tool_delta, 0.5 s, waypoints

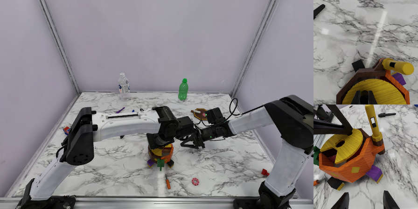R 131 589 433, -90 43 -5, 9 32 94, 39. L 6 559 415, -17 87 47, 94 0 34, 12. Camera 659, 1 64 77, 100 -1 0

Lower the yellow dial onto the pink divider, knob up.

R500500500500500500500 L496500507500500500488
